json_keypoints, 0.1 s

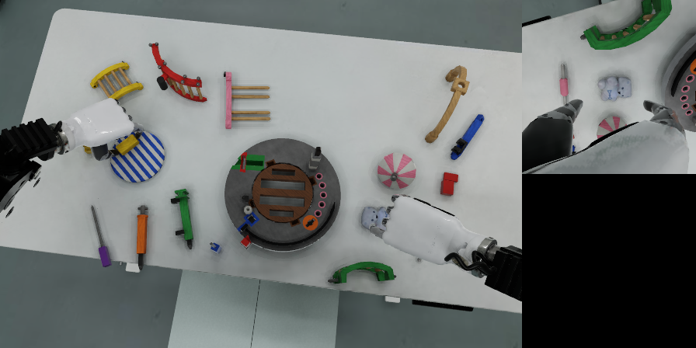R 303 -221 81, 7 0 -100, 27 96 2, 68, tips -26 121 206, -29 199 210, -39 127 163, -60 130 156, -82 134 150. L 463 324 -14, -11 -13 -98, 73 -68 1, 45, tips 28 107 189, 29 187 200, 37 127 148, 58 132 142, 80 136 135. Camera 184 -1 773, 29 4 -96, 9 -100 -1
{"right": {"points": [294.5, -220.4, 200.2, 290.9, -262.9, 79.8, 314.5, -178.6, 81.2], "thumb": [-26.4, 121.3, 205.6], "index": [-29.4, 199.5, 209.9], "middle": [-39.0, 127.4, 163.1], "ring": [-60.3, 130.3, 156.1], "little": [-81.6, 133.8, 150.3]}, "left": {"points": [476.0, 340.6, 104.6, 486.4, 302.5, -13.2, 438.9, 346.4, -13.9], "thumb": [27.7, 107.2, 189.4], "index": [29.3, 187.2, 199.5], "middle": [36.9, 127.0, 148.1], "ring": [58.4, 132.0, 141.5], "little": [79.5, 136.0, 134.9]}}

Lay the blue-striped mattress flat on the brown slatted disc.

{"right": {"points": [294.4, -220.5, 200.0, 290.0, -265.3, 79.6, 314.9, -176.3, 81.0], "thumb": [-26.5, 121.9, 205.5], "index": [-29.5, 199.0, 210.2]}, "left": {"points": [474.8, 340.0, 121.1, 467.7, 317.1, 3.1, 453.0, 330.7, 3.0]}}
